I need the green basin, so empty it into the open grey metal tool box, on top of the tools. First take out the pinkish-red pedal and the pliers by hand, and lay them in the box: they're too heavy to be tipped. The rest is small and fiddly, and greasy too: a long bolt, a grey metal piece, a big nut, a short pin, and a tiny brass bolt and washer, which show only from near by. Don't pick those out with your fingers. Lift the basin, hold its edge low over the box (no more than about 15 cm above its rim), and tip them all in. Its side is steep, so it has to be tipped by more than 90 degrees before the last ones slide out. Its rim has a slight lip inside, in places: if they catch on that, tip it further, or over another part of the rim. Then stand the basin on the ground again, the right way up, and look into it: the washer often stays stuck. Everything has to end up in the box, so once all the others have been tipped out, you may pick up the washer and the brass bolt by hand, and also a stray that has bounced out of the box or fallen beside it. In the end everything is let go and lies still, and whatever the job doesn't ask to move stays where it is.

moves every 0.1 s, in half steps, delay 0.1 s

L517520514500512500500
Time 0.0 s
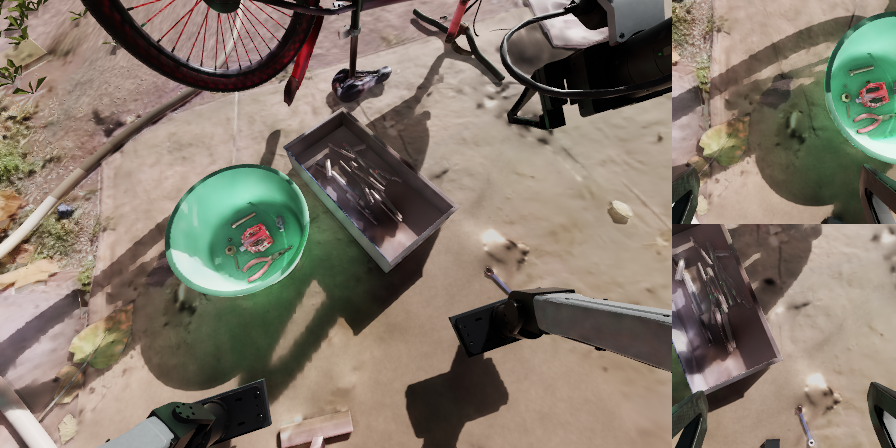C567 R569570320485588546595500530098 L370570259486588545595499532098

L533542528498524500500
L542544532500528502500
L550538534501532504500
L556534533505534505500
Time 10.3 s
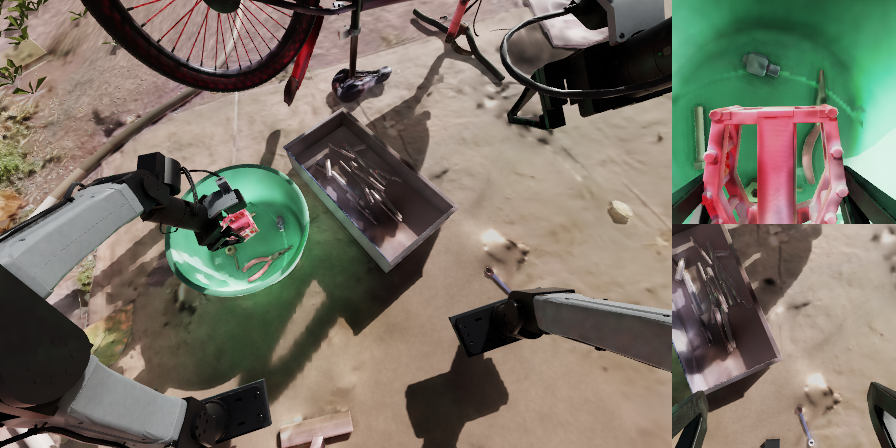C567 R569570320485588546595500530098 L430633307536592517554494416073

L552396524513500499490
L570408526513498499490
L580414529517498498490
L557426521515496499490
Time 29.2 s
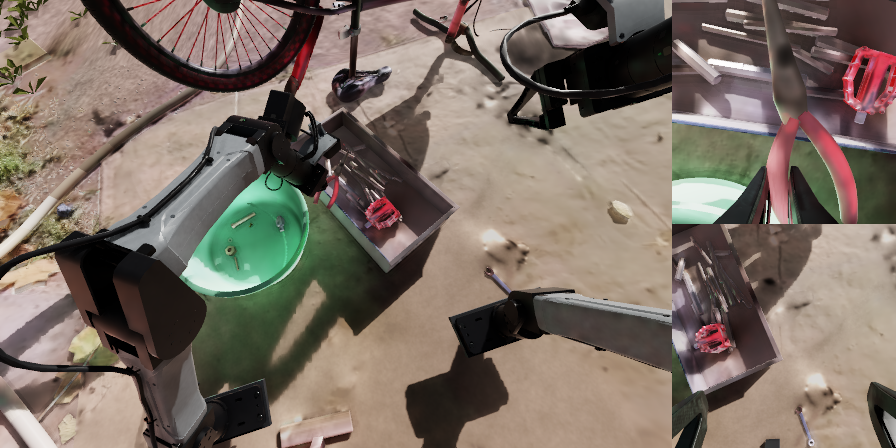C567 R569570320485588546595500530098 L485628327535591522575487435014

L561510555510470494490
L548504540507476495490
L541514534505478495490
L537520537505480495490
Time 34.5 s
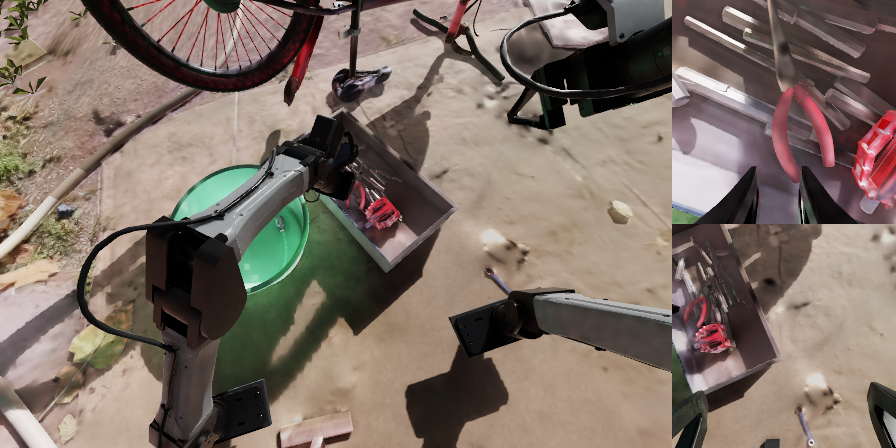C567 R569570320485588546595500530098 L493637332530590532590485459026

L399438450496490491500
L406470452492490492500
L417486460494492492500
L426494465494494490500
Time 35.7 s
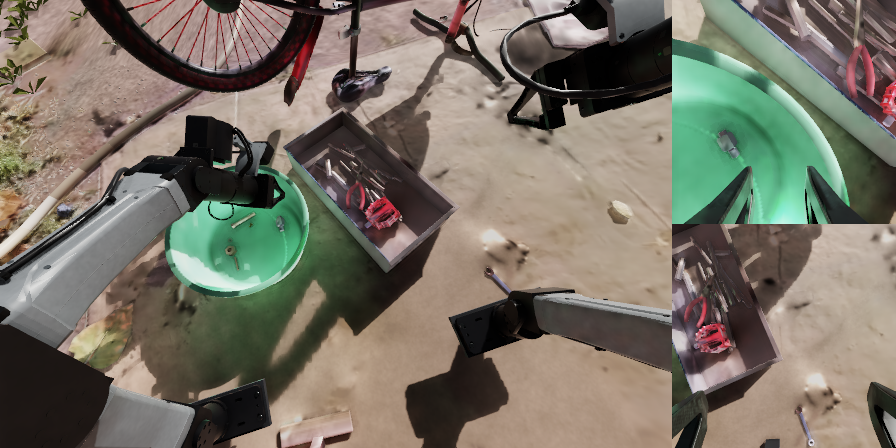C567 R569570320485588546595500530098 L455624318532587537594475477033

L445514479496498491500
L450514476496498491507
L447514473496498489507
L429514469496496489500
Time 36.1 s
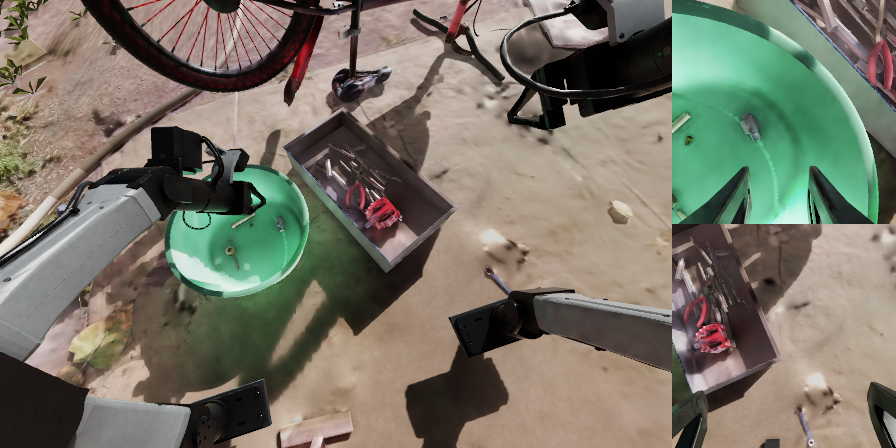C567 R569570320485588546595500530098 L444624315532587538594472483039

L448512478498498491500
L452512477498500491500
L447514473496500489500
L430516467495496487500
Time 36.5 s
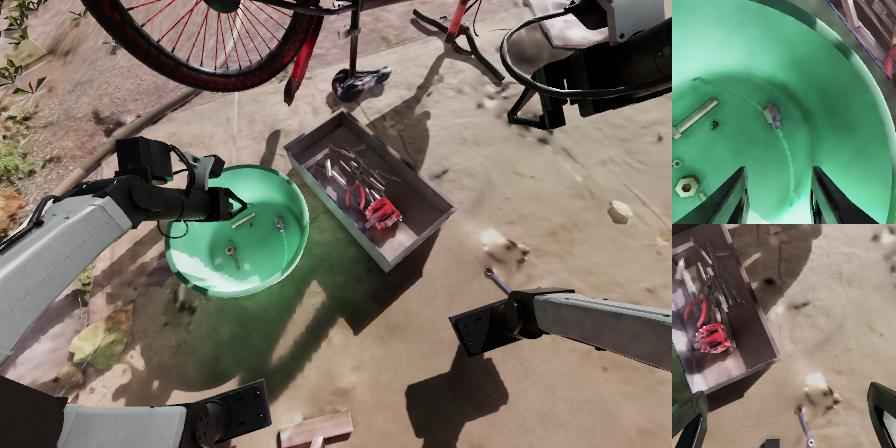C567 R569570320485588546595500530098 L432624312533586540595470488039

L449516474496498489500
L455514473496500489507
L449514470497500487507
L432514466497496487500
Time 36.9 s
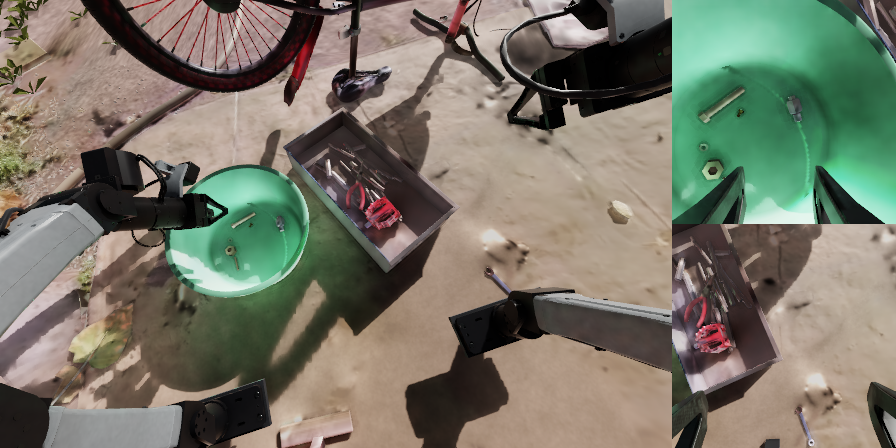C567 R569570320485588546595500530098 L421624309533585541594466493045

L452512475498500489500
L456514476496500489500
L451514474497500487500
L430514474499496485500
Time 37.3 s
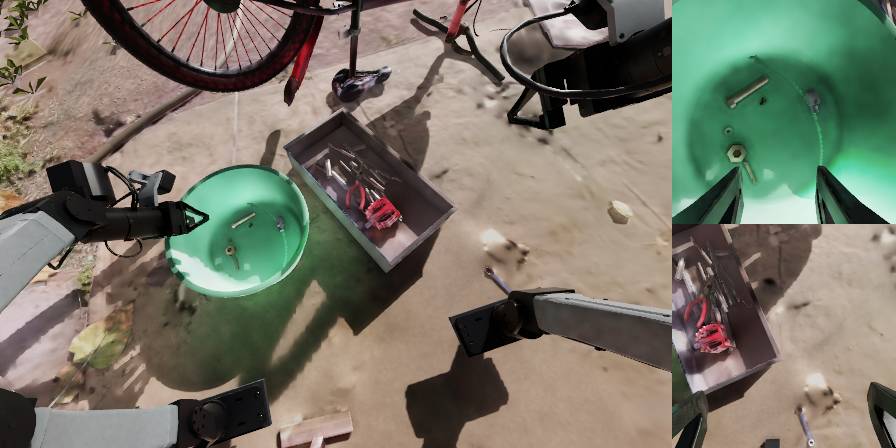C567 R569570320485588546595500530098 L411624304534585541593463499045

L448512486501500488500
L448512492501500488507
L442516493499500487507
L429518488499496485500
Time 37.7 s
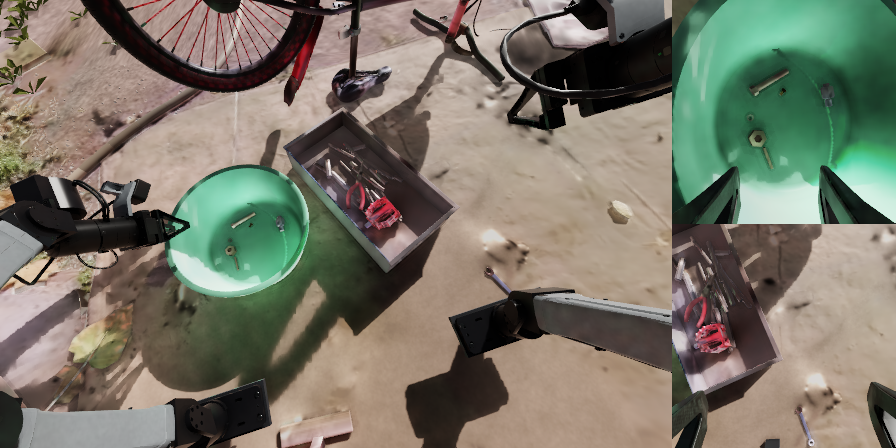C567 R569570320485588546595500530098 L401624300534584543592461503050

L444518493501498488500
L456516496503500488500
L463516500503502488500
L462518497501500488500
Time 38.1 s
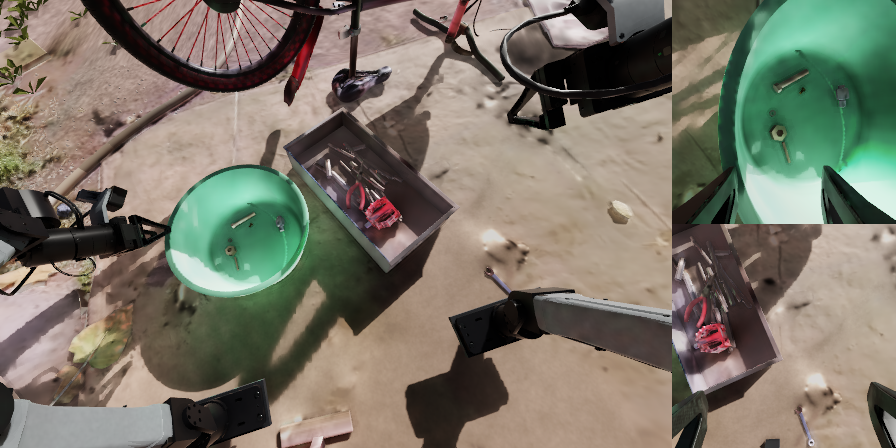C567 R569570320485588546595500530098 L391624298534583545591459507052

L466518498500500490500
L473518500500502490500
L479516503500502490500
L481518504500502490500
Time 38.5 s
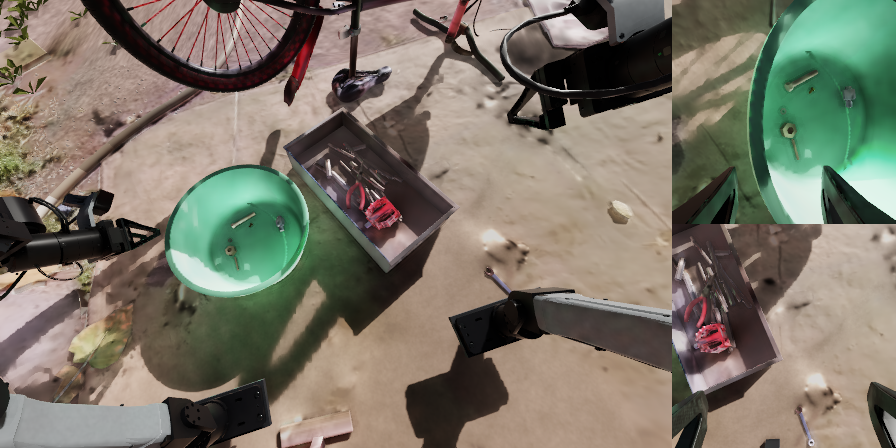C567 R569570320485588546595500530098 L385624296534583545590458509052

L481518502500502490500
L481518502500500490500
L481520502502500490500
L487520503502502490500
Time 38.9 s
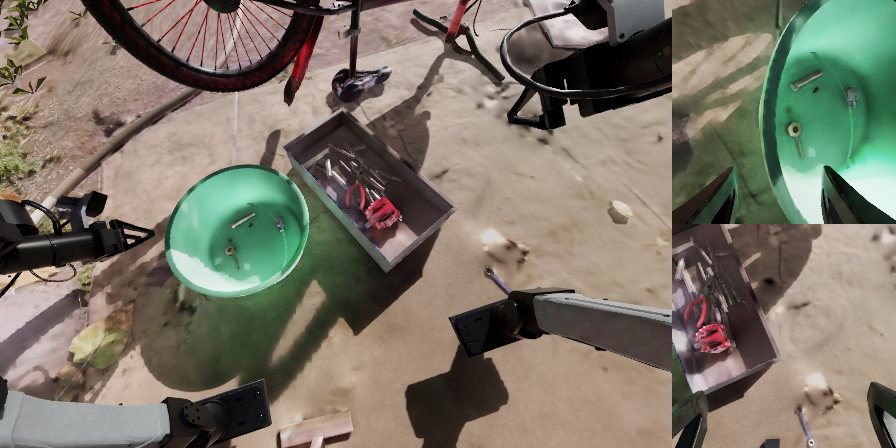C567 R569570320485588546595500530098 L383624296534582545590457510052

L493520505500502490500
L496518507500504490500
L498518508500502490500
L498518508500502490500
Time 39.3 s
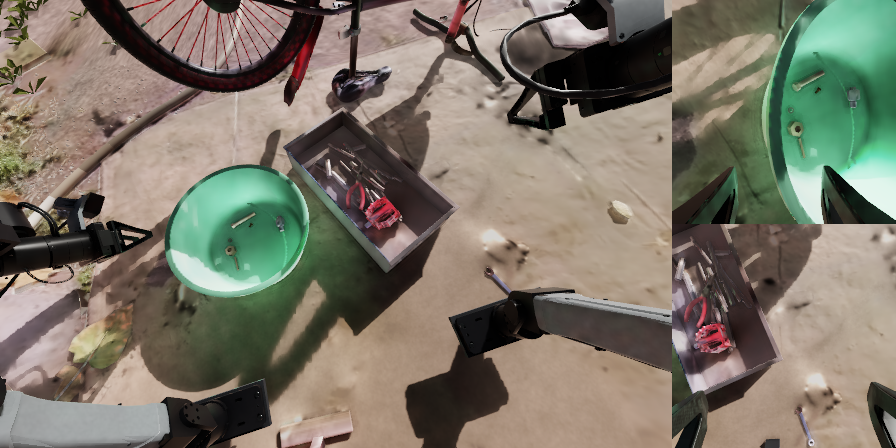C567 R569570320485588546595500530098 L382624295534582546590457510052

L498520508500502490500
L499516504500502492500
L500508502
hold
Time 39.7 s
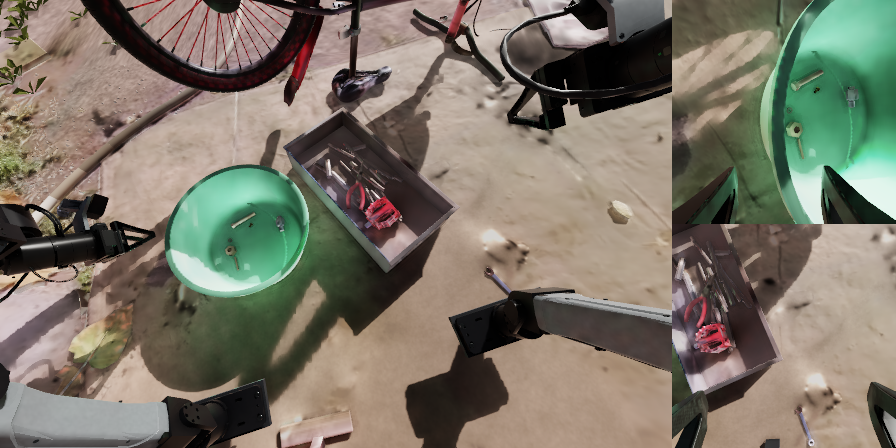C567 R569570320485588546595500530098 L382627296538581545588453510052

hold
hold
hold
hold
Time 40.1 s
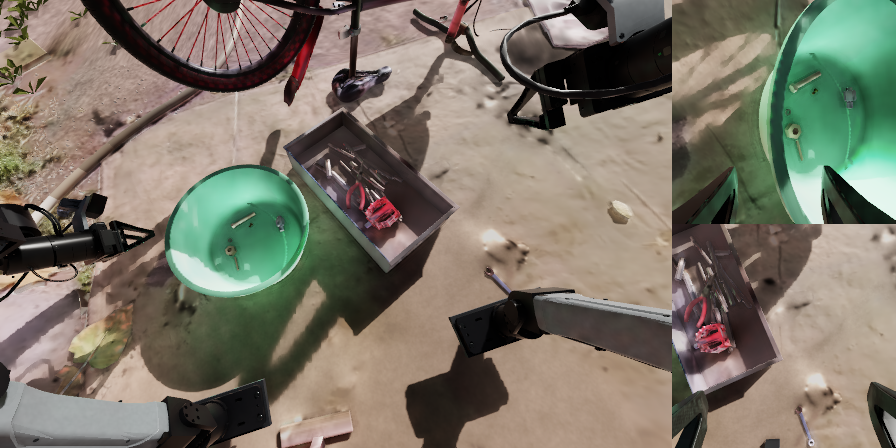C567 R569570320485588546595500530098 L382626296538580545588453509052

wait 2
L510526510
L519552523
L530564521
L548574515492498492500
L546568515492498492500
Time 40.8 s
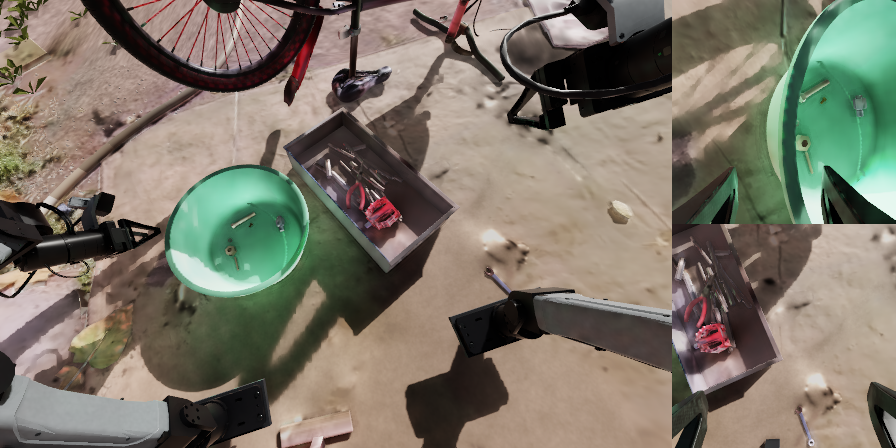C567 R569570320485588546595500530098 L382633301536580548589455507052

L542562514489498493500
L534546504489496493500
L531542501491496494500
L527540500491496496500
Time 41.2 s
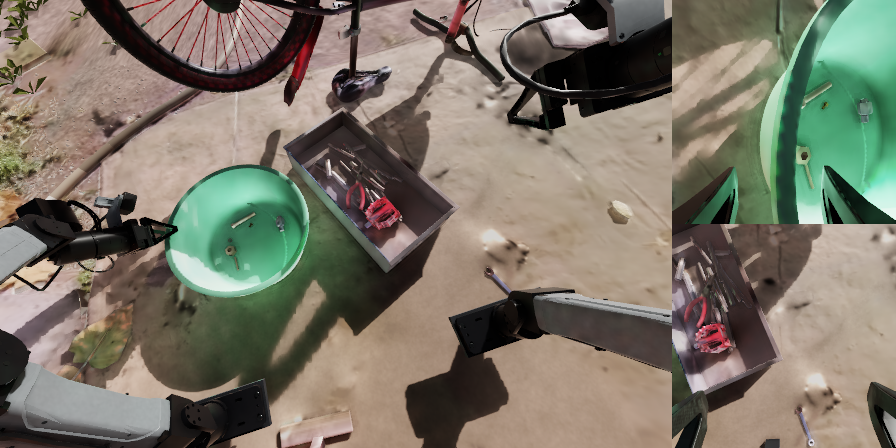C567 R569570320485588546595500530098 L385638304537580548589454507052

L527542500491498496500
L529540498491498496500
L528536496491498496500
L526534496491498496500
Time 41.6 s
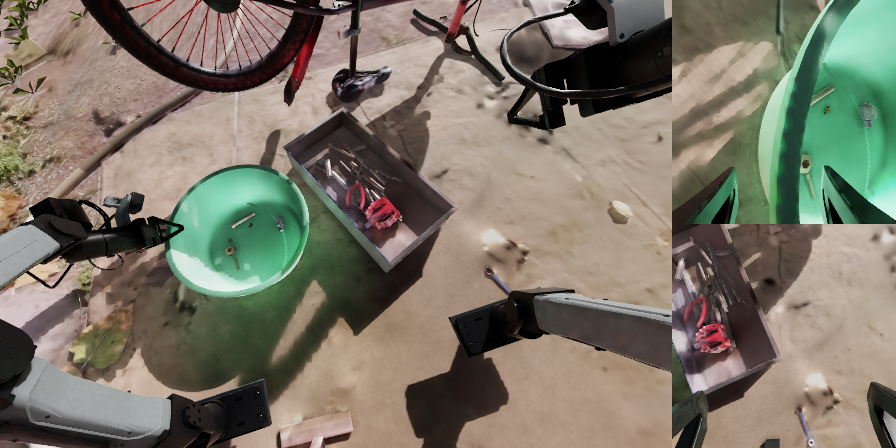C567 R569570320485588546595500530098 L387641306538579548588454507052

L524536495490498498500
L524536495492498498500
L522532493490498498500
L521526490491498496500
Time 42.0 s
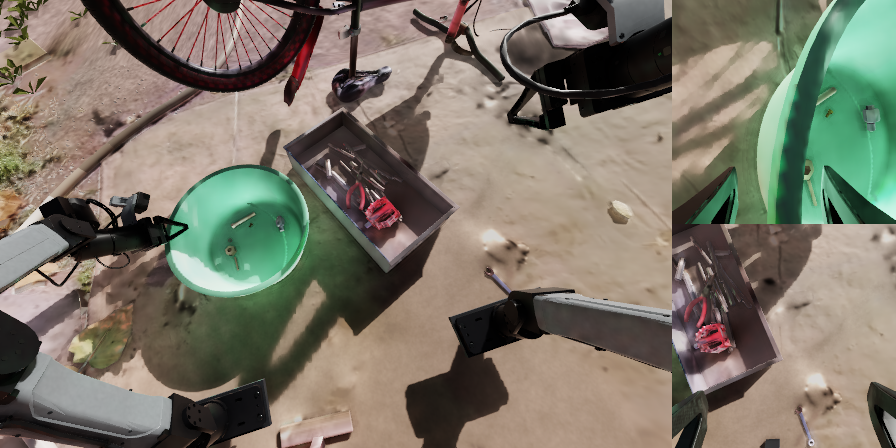C567 R569570320485588546595500530098 L388644307538579548588454507052

L519522490490498498500
L517520489492498498500
L517518489492498498500
L517518489492498498500
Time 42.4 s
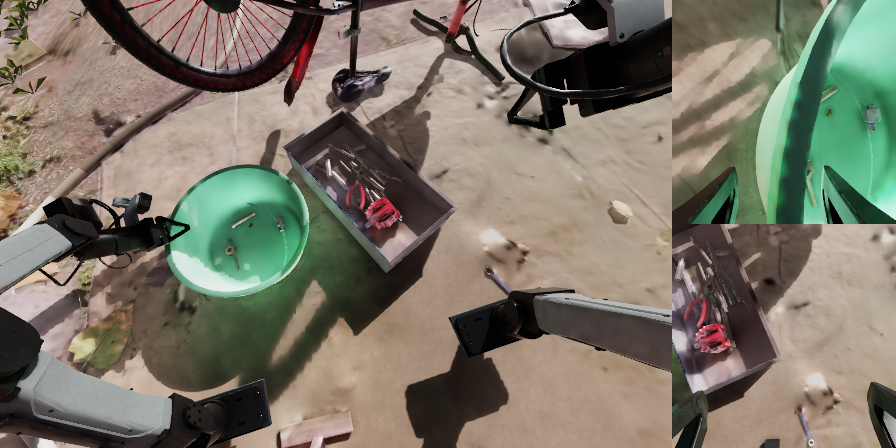C567 R569570320485588546595500530098 L389645307538580547588453508052

L514514491494498499500
L507508495
L503504497
hold
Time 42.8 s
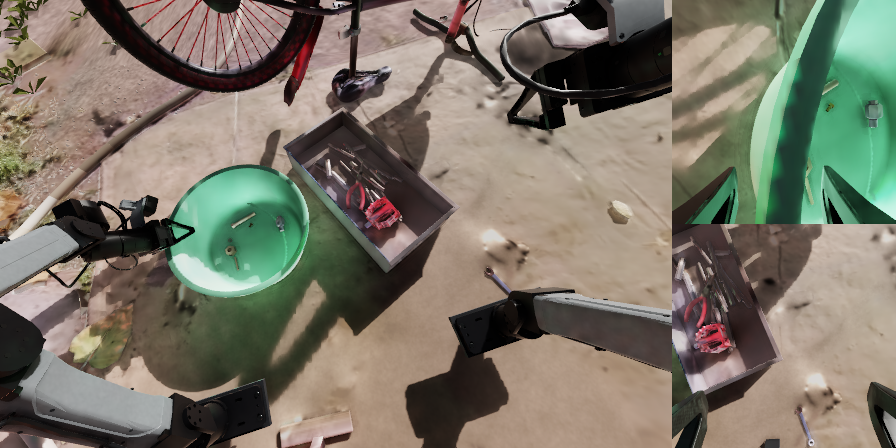C567 R569570320485588546595500530098 L390647306538581545588453510052

hold
hold
L500496502
L500496502
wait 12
L500496502500500500460
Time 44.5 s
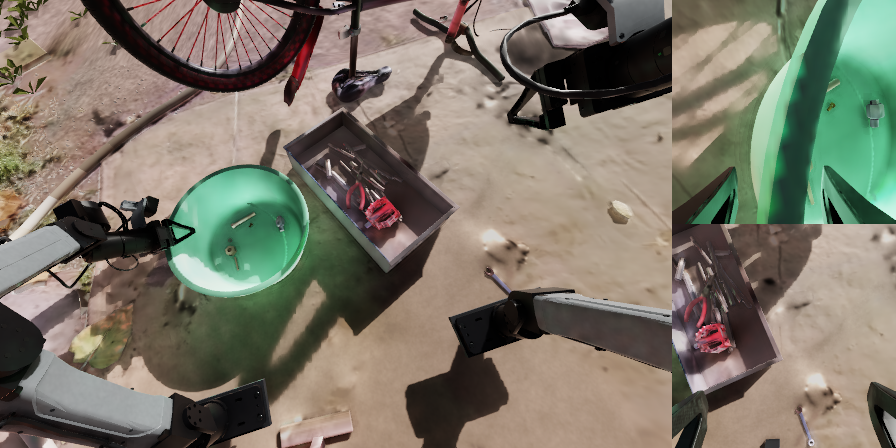C567 R569570320485588546595500530098 L391647306538581545588453511052

L500498502500500500460
L500498502500500500469
L502496500502502498485
L505492503503500495488
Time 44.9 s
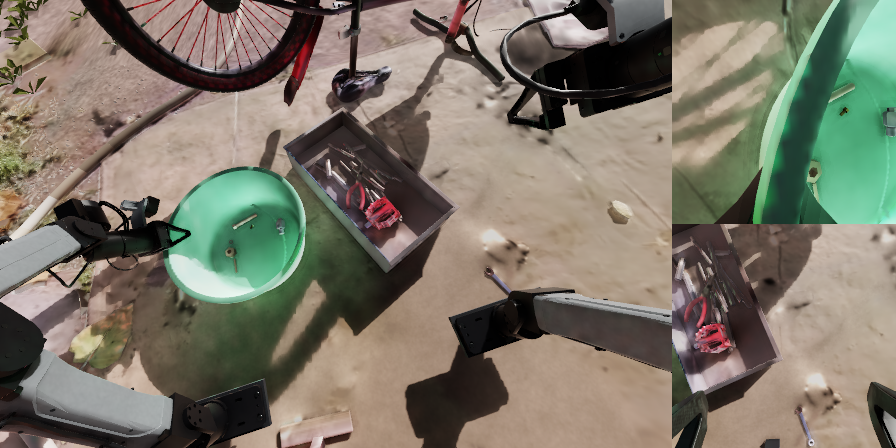C567 R569570320485588546595500530098 L390648306536582544589456511013

L505492503503500495488
L505492503503500495488
L505488503503500495490
L505484505503500495490
L506454510505502497490
L505422513506504499490
L504388526512506503490
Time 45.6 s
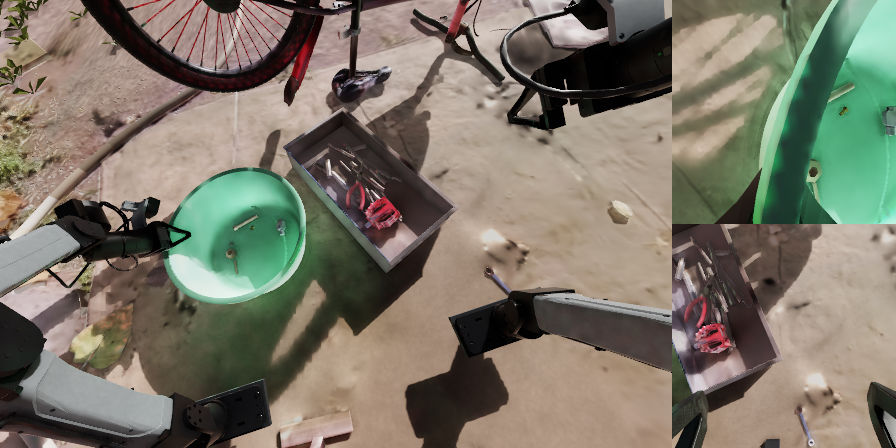C567 R569570320485588546595500530098 L391647303538584539588454513013

L498356543521508509490
L504340552526510512490
L513342550526510510490
L512386538521508507490
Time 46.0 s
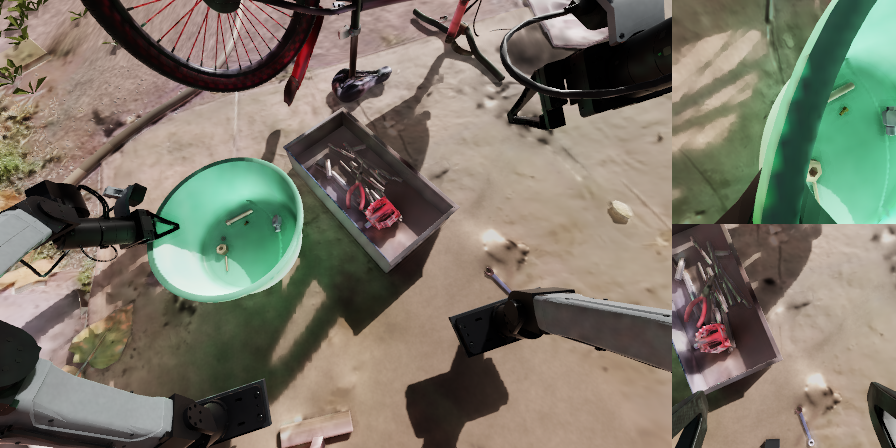C567 R569570320485588546595500530098 L391630307536584540591458508013

L508426527518504504490
L504454517514502501490
L505460513513500499490
L505460513513500499490
